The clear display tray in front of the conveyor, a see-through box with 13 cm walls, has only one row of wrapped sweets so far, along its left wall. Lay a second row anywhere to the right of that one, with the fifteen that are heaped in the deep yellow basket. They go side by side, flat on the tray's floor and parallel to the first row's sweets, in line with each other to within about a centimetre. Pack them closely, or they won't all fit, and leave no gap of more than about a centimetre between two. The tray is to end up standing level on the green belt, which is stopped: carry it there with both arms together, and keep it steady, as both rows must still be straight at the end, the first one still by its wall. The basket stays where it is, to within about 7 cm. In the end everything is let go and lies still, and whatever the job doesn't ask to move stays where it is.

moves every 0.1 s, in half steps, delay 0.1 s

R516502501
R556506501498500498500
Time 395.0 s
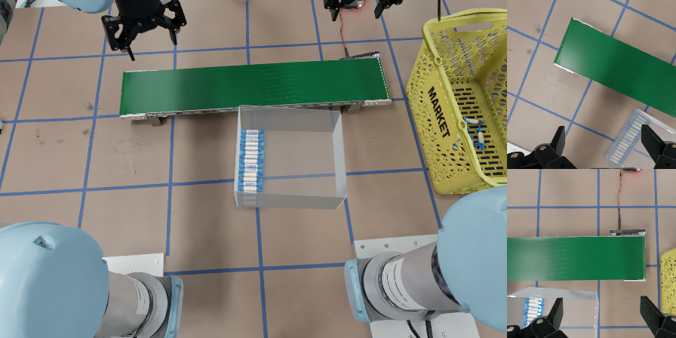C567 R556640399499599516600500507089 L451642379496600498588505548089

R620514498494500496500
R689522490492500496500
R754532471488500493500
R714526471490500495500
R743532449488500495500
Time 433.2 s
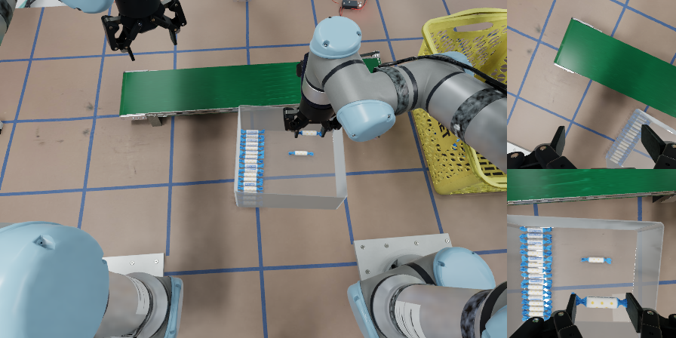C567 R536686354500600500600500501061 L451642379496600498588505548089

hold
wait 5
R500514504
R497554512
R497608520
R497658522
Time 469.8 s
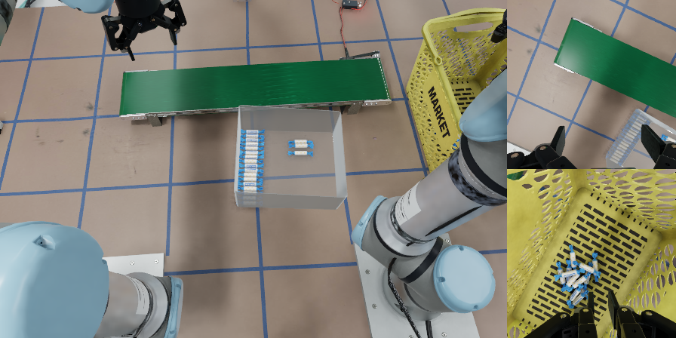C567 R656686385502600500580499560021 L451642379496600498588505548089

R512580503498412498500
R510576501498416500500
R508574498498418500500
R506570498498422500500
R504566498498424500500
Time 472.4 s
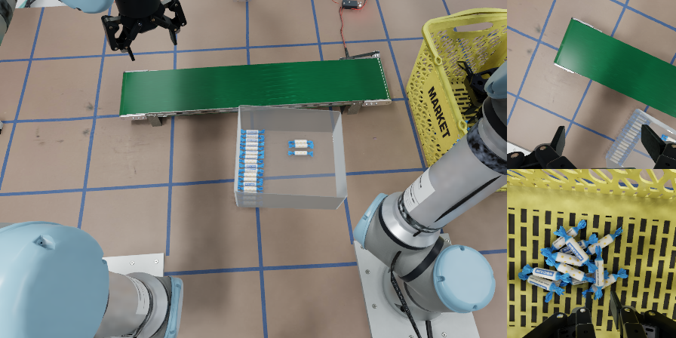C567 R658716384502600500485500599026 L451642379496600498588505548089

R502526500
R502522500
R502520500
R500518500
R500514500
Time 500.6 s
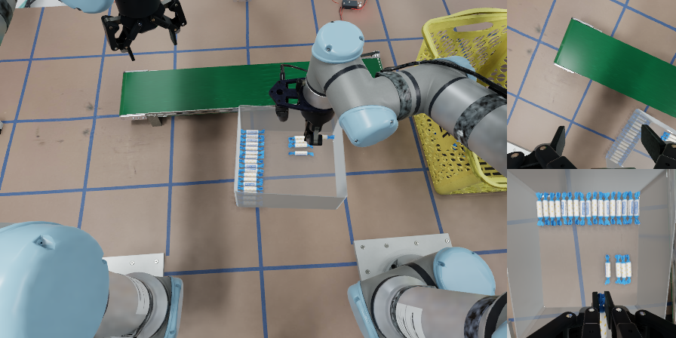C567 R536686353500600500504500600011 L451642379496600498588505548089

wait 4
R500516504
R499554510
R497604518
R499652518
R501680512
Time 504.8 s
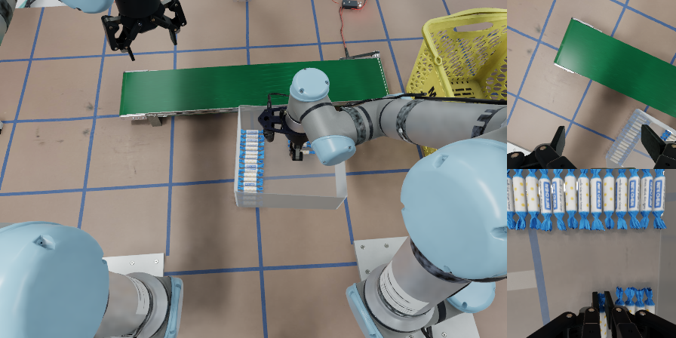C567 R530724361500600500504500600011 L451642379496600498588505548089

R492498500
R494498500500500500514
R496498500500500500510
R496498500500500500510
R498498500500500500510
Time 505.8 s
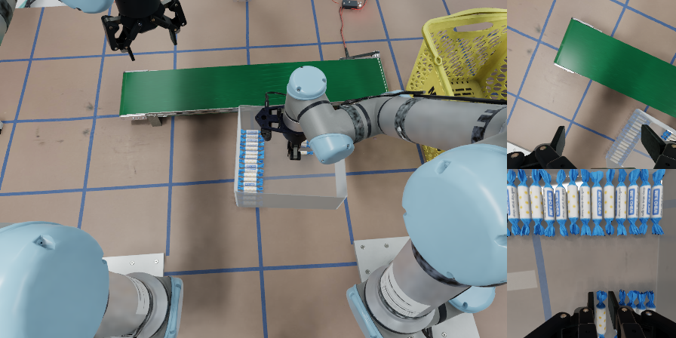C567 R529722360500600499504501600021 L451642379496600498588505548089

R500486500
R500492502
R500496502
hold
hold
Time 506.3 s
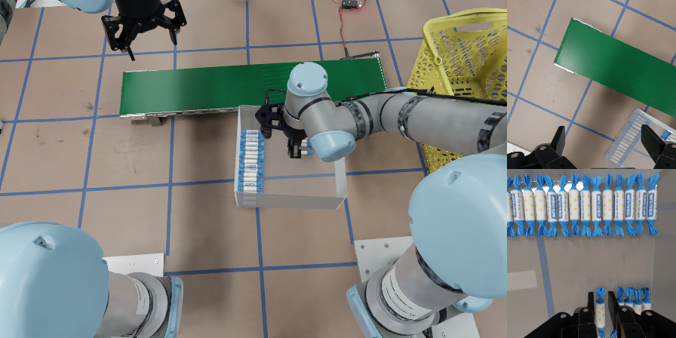C567 R529719360500600500504500600021 L451642379496600498588505548089

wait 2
R500488500
R498452500
R496400498
R497350490
R497314478
R500308468
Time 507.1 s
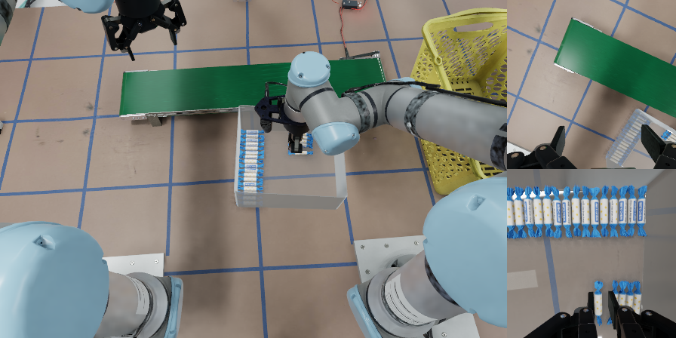C567 R529709361500600500504500600021 L451642379496600498588505548089

R504336466
R503386472
R503430480
R503464488
R500482492
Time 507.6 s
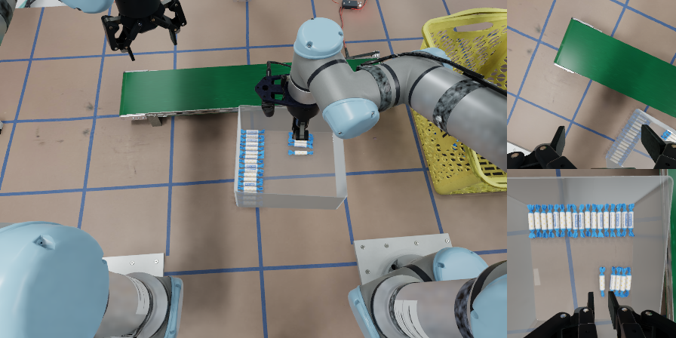C567 R529689357500600500504500600021 L451642379496600498588505548089

R500492496
R500496496
hold
hold
hold
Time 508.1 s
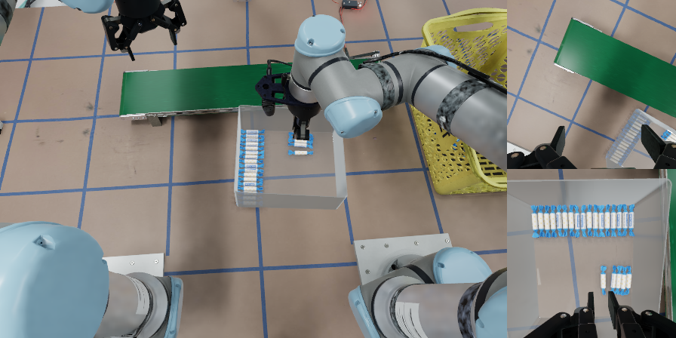C567 R529686356500600500504500600021 L451642379496600498588505548089

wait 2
R504500504500504500500
R517496515500514500500
R540488532500530500500
R569478550500550500500
R599468567500570500500
R628458581500588500500
R658450589500606500500
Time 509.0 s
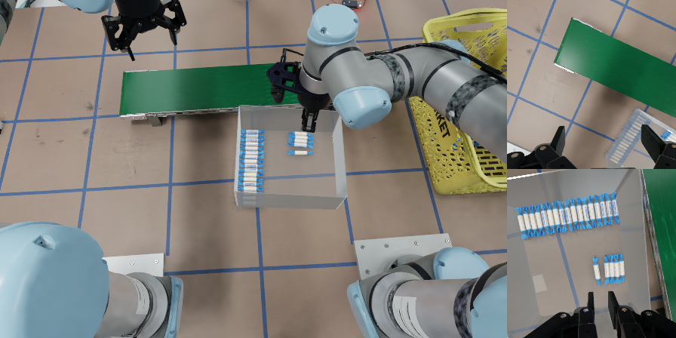C567 R536684361500600500522500598021 L451642379496600498588505548089

R685442590500620500500
R708436585500634500500
R728432574500642500500
R741428561500650500500
R688444540500616500500
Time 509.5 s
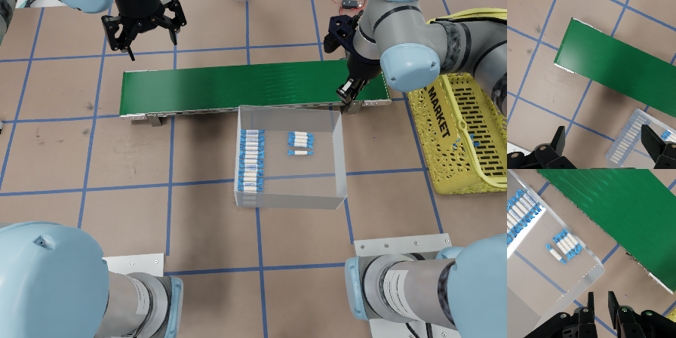C567 R564676374500600500576501565021 L451642379496600498588505548089

R693442526500618500500
R698442513500620500500
R712436501500628500500
R719434488500634500500
R716434473500634500500
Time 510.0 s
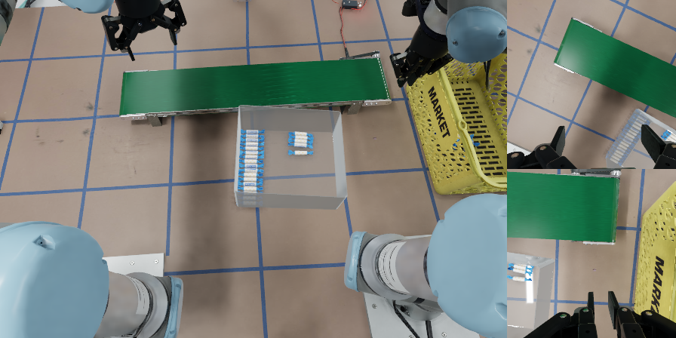C567 R595667379500600500600501505021 L451642379496600498588505548089

R700438465500626500500
R679444457500614500500
R653452456500600500500
R622460460500580500500
R588470469500558500500
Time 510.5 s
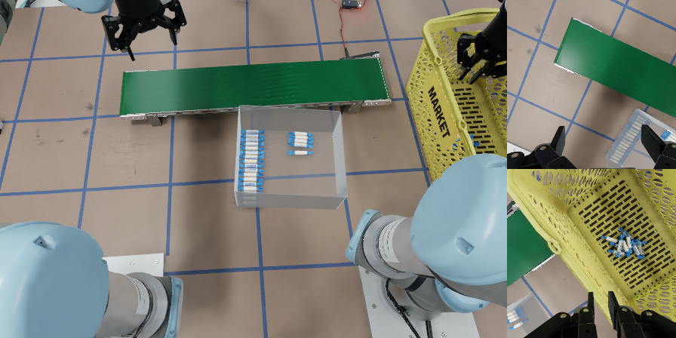C567 R623658374499600500584500445021 L451642379496600498588505548089

R555480479500538500500
R533488488500522500500
R516494493500512500500
R510496497
R506498498
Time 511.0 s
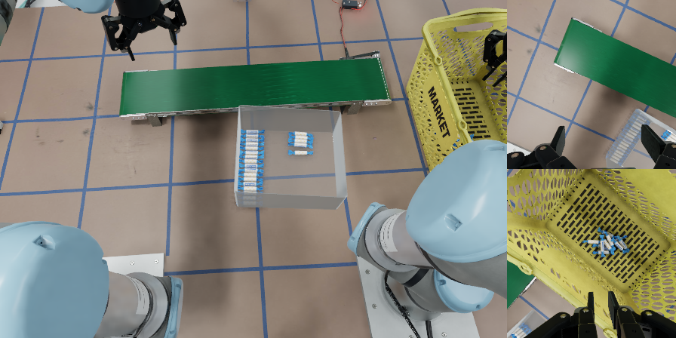C567 R632655371499600500571500430021 L451642379496600498588505548089

R504498498
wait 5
R500504502
R504514506500508500500
R509528511500518500500
R515546517500530500500
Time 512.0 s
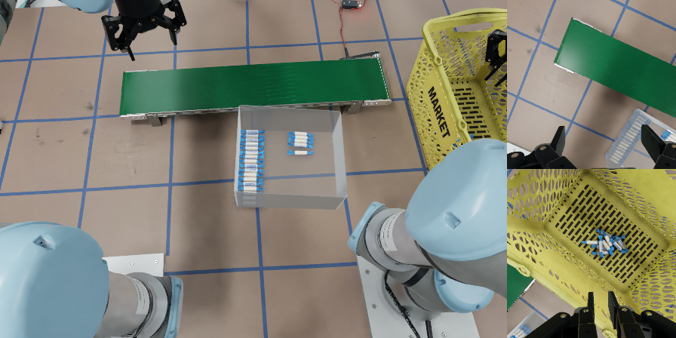C567 R633655370500600500569500428021 L451642379496600498588505548089

R521568521500544500500
R527586523500556500500
R531602526500566500500
R533616526500576500500
R535626524500582500500
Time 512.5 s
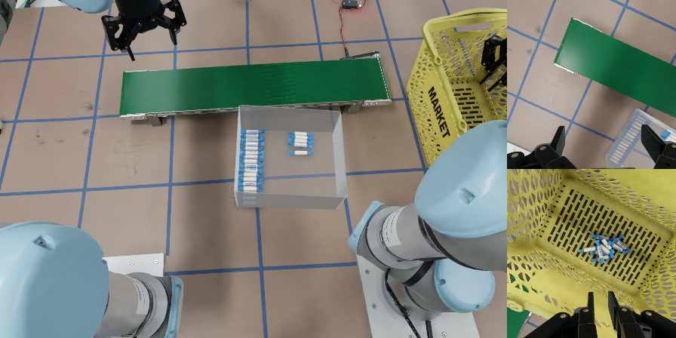C567 R636665374500600500551501414021 L451642379496600498588505548089

R533634522500588500500
R531640518500592500500
R529644514502596500500
R526644507502596500500
R522640501502596500500
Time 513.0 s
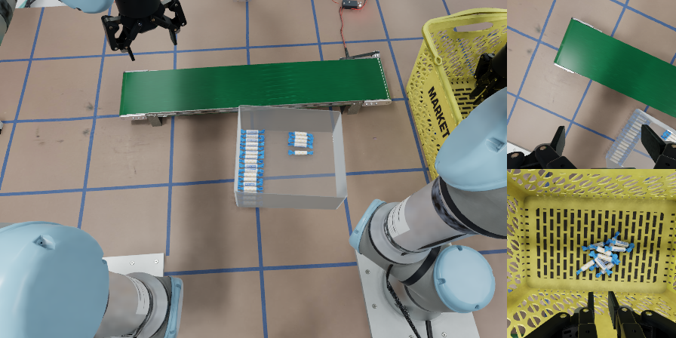C567 R641684377500600501507501400021 L451642379496600498588505548089

R516634497500592500500
R512626493500588500500
R509616490500580500500
R505602488500572500500
R503588488500562500500
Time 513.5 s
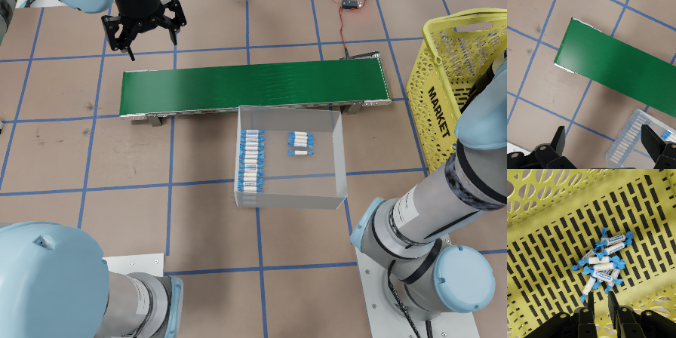C567 R644703377501600501461502408021 L451642379496600498588505548089

R501570488500550500500
R501552490500536500500
R498534492500524500500
R498522496500514502500
R498512496500508502500
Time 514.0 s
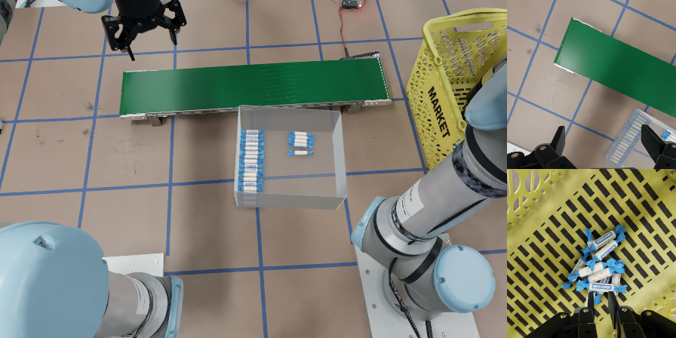C567 R644713376502600501440502420021 L451642379496600498588505548089

R498508498
R498506498
R498504498
R498504500
hold
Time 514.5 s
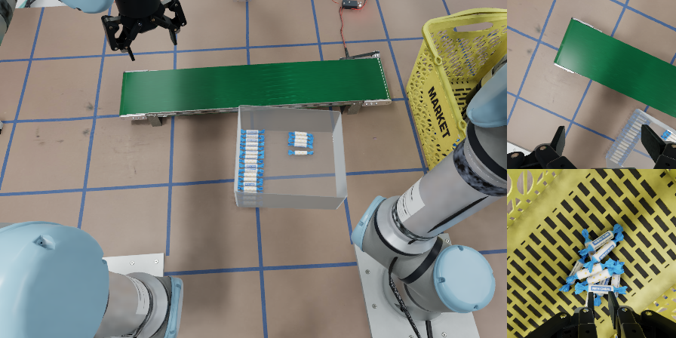C567 R644714375501600501438501422021 L451642379496600498588505548089

hold
hold
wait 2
R500502500498500500540
R498506500498502502540
R498508500498502502540
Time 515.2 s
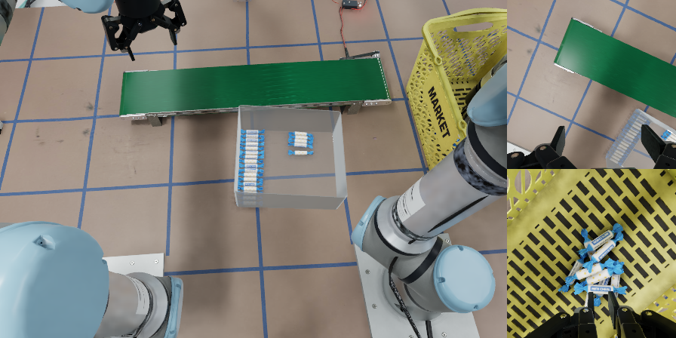C567 R644715375500600501437501422021 L451642379496600498588505548089

R500510500498502502540
R500510500498500500540
R500512500500500500527
R500518500500500500513
R500522500500500500513
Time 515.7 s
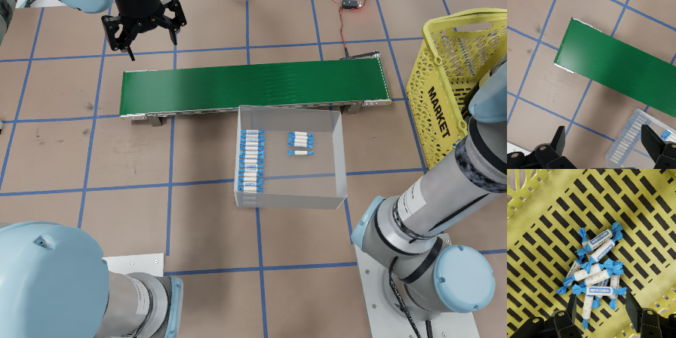C567 R644716375500600500437500422065 L451642379496600498588505548089

R500528498500500500505
R500528500
R500528500
R500520500
R500520500
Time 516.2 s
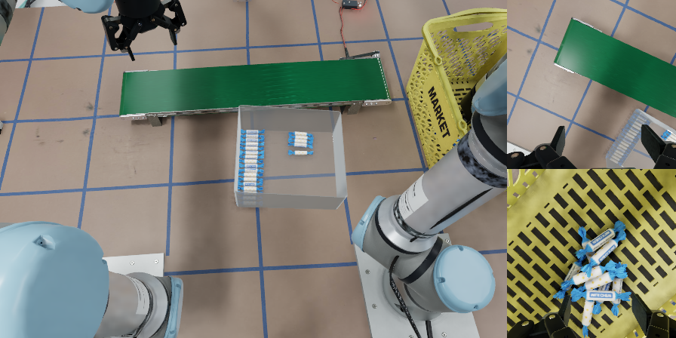C567 R644720375500600500437500422074 L451642379496600498588505548089

R500518500
R500514500
R500510498
R500506498
R500502498500500500460
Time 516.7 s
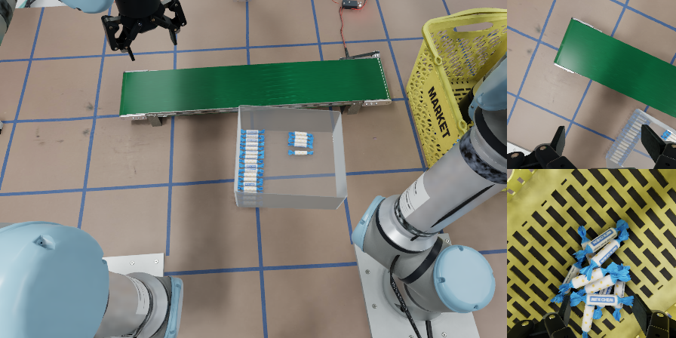C567 R644722375500600500437500422074 L451642379496600498588505548089

R500500500500500500460
R500498500500500500460
hold
R500486500500500500460
R500474500500500500460
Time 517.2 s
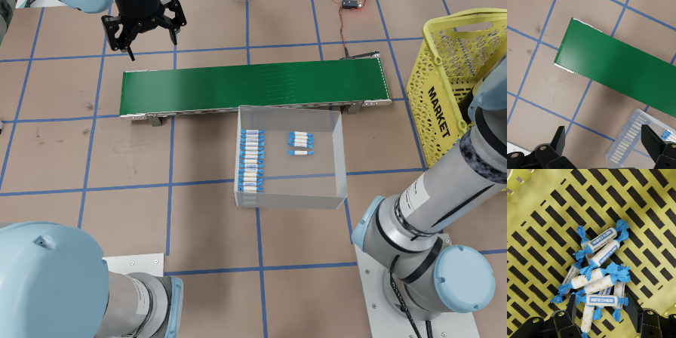C567 R644723375500600500437500422061 L451642379496600498588505548089

R500462500500500500460
R502464502500500500460
R502472502
R502482502
R502490502
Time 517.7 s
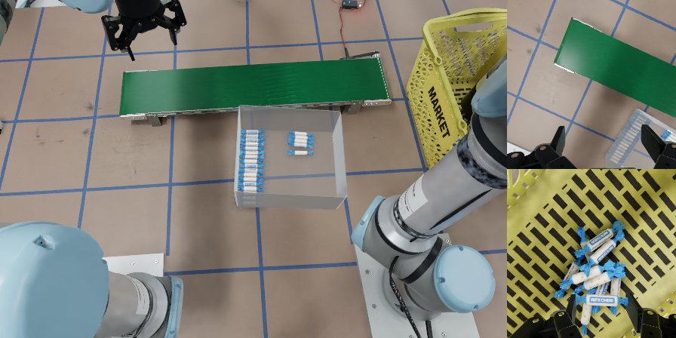C567 R644719375500600500437499422061 L451642379496600498588505548089

R502494502
R502496502
hold
hold
hold
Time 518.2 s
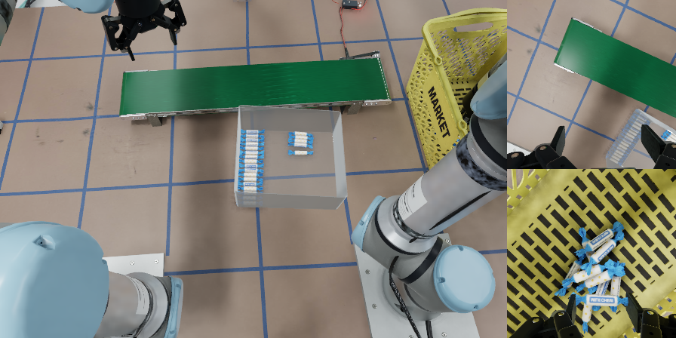C567 R644718375500600500437500422061 L451642379496600498588505548089

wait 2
R500492500
R500466506
R499428512
R497382516
R489336515
R479298509
R466268498
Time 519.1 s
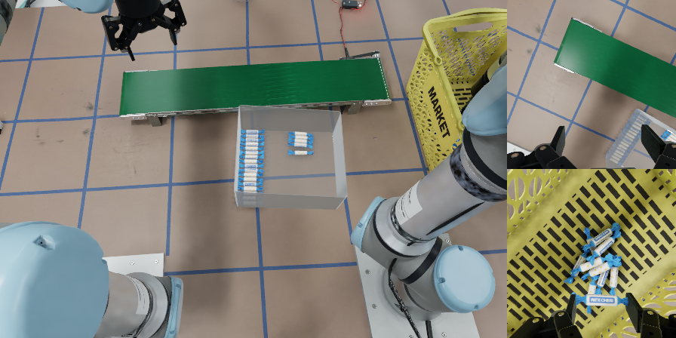C567 R644705377500600500437500422061 L451642379496600498588505548089

R455254482
R444254467
R438272455
R441304451
R450352457
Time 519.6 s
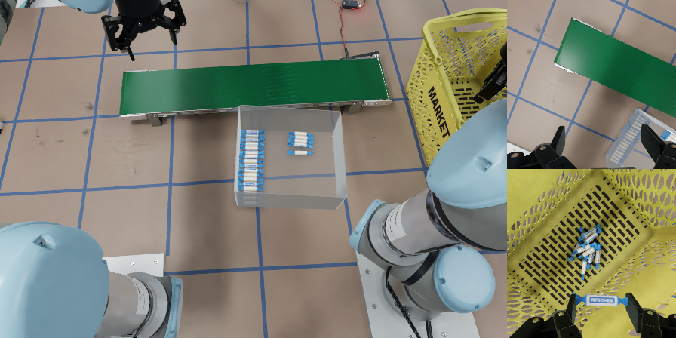C567 R638670375500600500437500422061 L451642379496600498588505548089

R466404468
R477444481
R487472489
R492486496
R496494498
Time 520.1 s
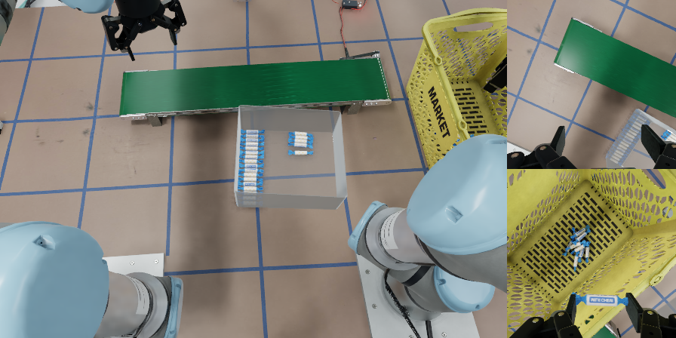C567 R633655370500600500437500422061 L451642379496600498588505548089

R498496500
hold
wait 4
R494504502500496500490
R477510509500484500490
R449520517500466500490
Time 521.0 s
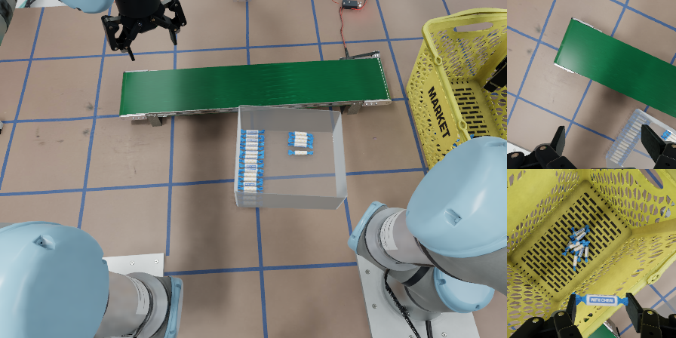C567 R632654370500600500437500422061 L451642379496600498588505548089

R415532525500442500490
R378544532500420500490
R344554532500398500490
R312564528500378500490
R287572519500362500490
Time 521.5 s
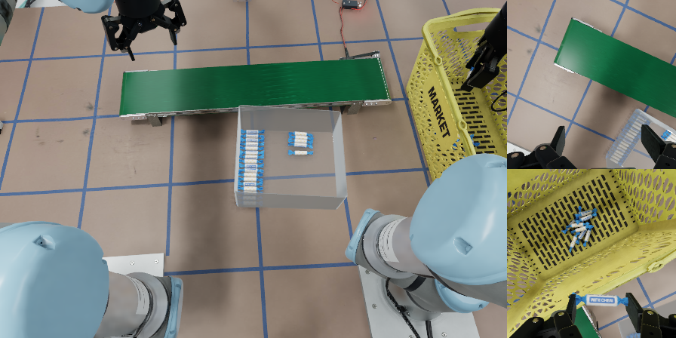C567 R618659374500600500465500406061 L451642379496600498588505548089

R265578504500350500490
R250582485500340500490
R307564482500376500490
R304566465500374500490
R304566450500372500490
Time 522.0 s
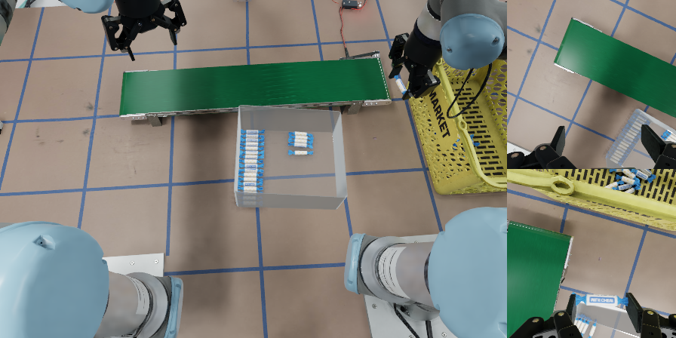C567 R585669375500600500538500407061 L451642379496600498588505548089

R293570433500362500490
R290572417500356500490
R301570405500360500490
R321564400500370500490
R347558404500386500490
